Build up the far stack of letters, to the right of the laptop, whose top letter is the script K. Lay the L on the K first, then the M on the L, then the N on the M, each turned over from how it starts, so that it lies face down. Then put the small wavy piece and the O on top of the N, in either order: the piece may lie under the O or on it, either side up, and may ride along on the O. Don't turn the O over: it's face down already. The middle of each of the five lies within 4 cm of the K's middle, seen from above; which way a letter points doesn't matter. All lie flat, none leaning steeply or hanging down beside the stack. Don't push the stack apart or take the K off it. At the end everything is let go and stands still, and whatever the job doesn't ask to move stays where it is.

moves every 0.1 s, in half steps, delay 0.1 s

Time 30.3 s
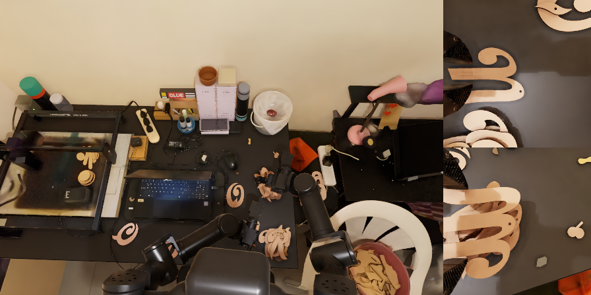C564 R553821354492597522594515469089e583736269 L526829298505599509593499464027e451745265

R498508504 L494502504e487492523
R500510504 L490504505
R500506504 L496502502
R498500504
R500498504
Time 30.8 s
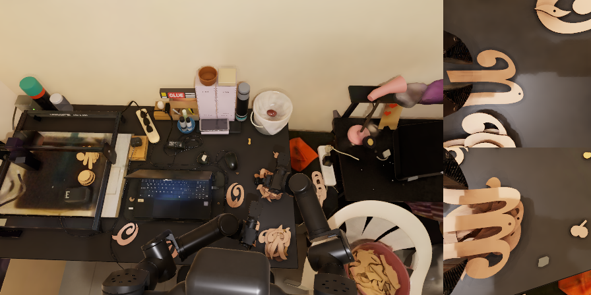C564 R553824354495598521594511469089e581736270 L526829299504599510593500464027e450744267

hold
hold
hold
hold
hold
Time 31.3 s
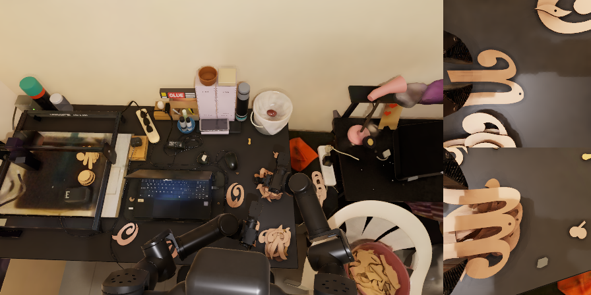C564 R553824355495598522594512469089e581736270 L526829298504599510593500464027e450743267

R500504500 L502508498
R500506500 L504516496
R500508500 L506518496
R500510500502500498490 L508516496
R498510500 L504514498e501492514
R494510496 L504514498e499492518
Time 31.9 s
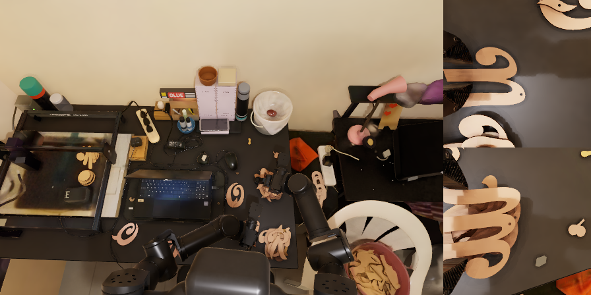C564 R553825355496597523594511469089e580736270 L526833298504599509593500464027e451743268

R496510498 L498510504
R498512498 L498506502
R498506498498500500515 L500502500500500500481
R496500500500500500515 L502502500500500500481
R496498500500500500513e510494503 L502502498500500500486
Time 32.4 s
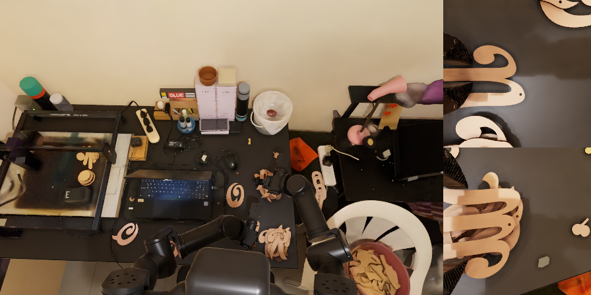C564 R553827355497597522594511469093e580736270 L526834298504599510593500464020e451742270

R496498498500500502507e512494503 L500502498500500500492e495494514
R504482498 L500488498500500500492e489492515
R500464500 L498474498500502500492
R492444494502500506500 L502464500500500498490
R493434486503498512500 L504464502500498494490
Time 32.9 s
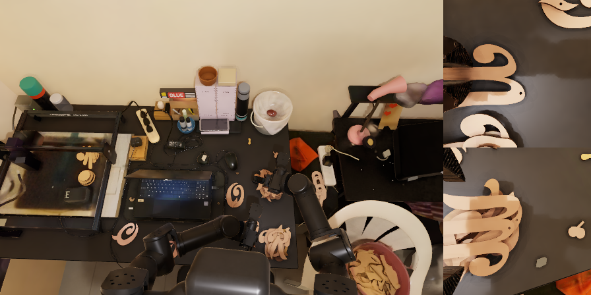C564 R552822355496597522594511469104e582735269 L526832297504599509593500464017e449741271

R493446486503498512500 L502474504500498494490
R487454471503500514500 L500478500497496488490
R474456453503498518500 L500476498495496482490e451494510
R475456443503498520500 L498474500495496478490e443492509
R471466438503498520500 L498472502497496476490
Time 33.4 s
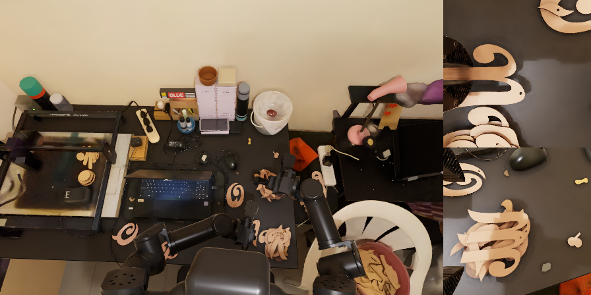C564 R549808348483595526592525471104e588738260 L526826297514599507593489466017e441741272

R467474432503496522500 L500472500495494476490
R464480428503496522500 L498472498493494476490
R478490453501498512500 L500482498497496484490
R474490453501498514500 L496482500497496484490
R467480442503498522500 L500474494493496476490
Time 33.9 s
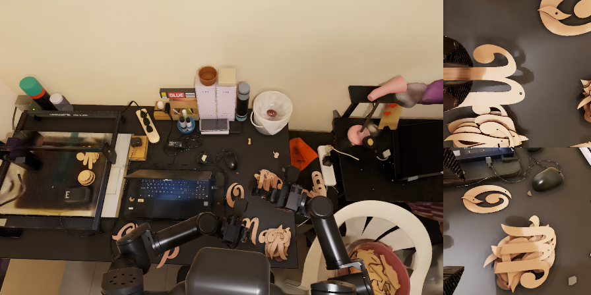C564 R543803336468590529588539474104e593740244 L525820298532595505591471469017e429740270

R469484436501498522500 L492474500493494476490
R469484436501498522500 L492472498493494474490
R463480434503496526500 L494468496494494468490
R473486447501496520500 L492476500495494478490
R475488447501496522500 L488476499495494476490
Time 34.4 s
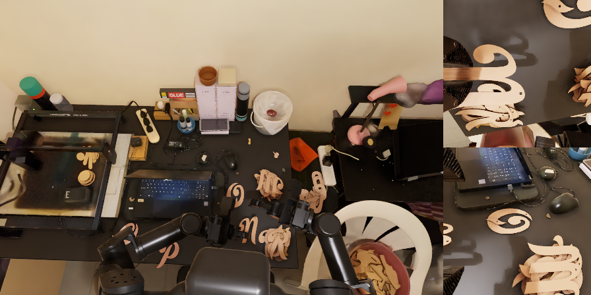C564 R536798322451582531580556478104e596740230 L524814297553585502582450475017e416738266

R467480442505496528500 L494466496494494466490
R467484434504496530500 L478470499492492466490
R467482436502496530500 L480466497492492464490
R469484444502496532500 L478466497492492464490
R466484452504496532500 L478470497492492464490
